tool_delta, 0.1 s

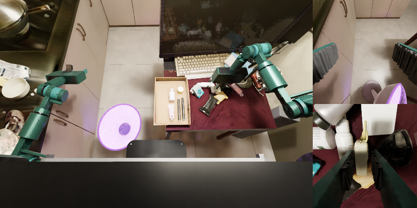R 382 796 436, -1 100 0, 100 1 -1, 24. L -454 729 500, 1 65 76, 100 -1 -1, 80. Base. Camera 842, 0 93 37, 100 0 0

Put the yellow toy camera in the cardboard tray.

R500500500500500500490 L500500500500500500500 B500500500
